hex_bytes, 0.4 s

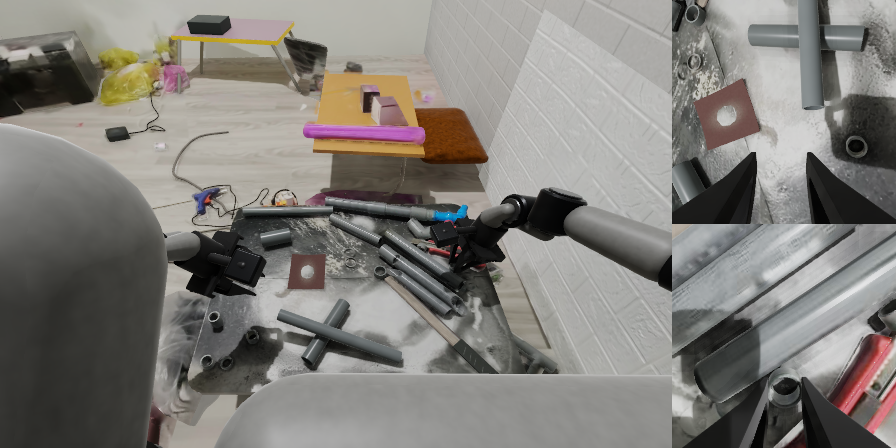R 247 585 419, -31 95 -6, -19 0 98, 20. L -149 481 312, 53 84 10, -35 32 -88, 31. Base. Camera 611, -1 73 68, 100 2 0

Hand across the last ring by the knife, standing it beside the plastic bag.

9168145FB77E7E7935D57A2E6BA8DBA26ADC7A99AA800800800
